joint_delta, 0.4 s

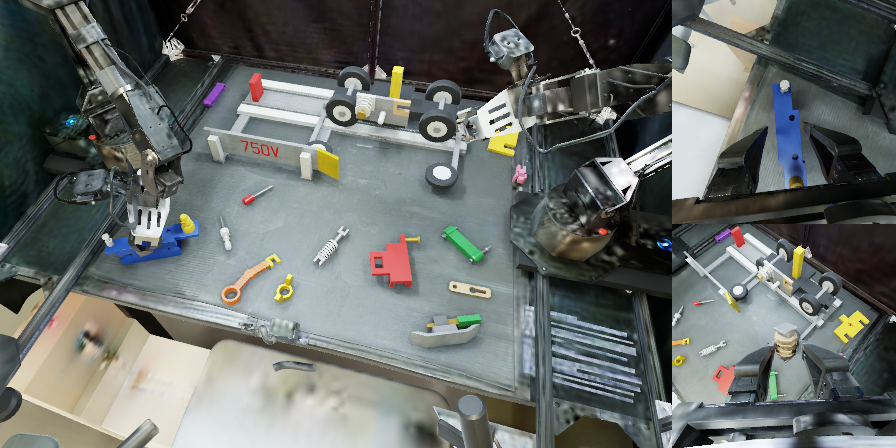R joints 24 -47 52 -44 70 81, 52 -244 215, 48 52 -70, 71 -70 -3, 33. L joints -35 4 38 -29 64 134, -222 308 54, -23 43 -87, 90 45 -1, 53. Camera -563 -161 708, 57 15 -81, 25 -97 -1

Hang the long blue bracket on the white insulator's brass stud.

R496518501494500502486 L503505503497506503501
